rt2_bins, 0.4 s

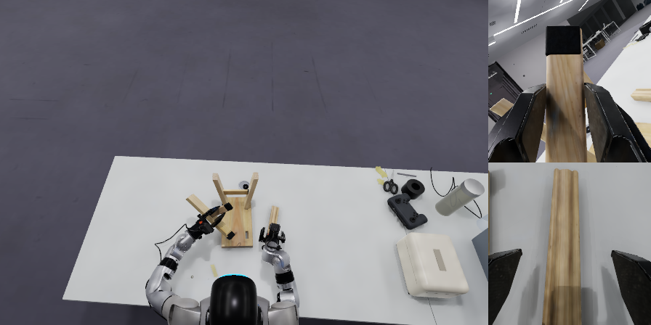R 358 -151 56, 76 -15 -64, -20 -98 -1, 69. L 371 67 210, 62 -75 23, -52 -62 -59, 28. Camera -97 -5 1207, 57 -1 -82, 2 -100 3

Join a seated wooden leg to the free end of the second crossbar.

0 128 128 128 128 128 128 47 128 128 128 128 128 128 255
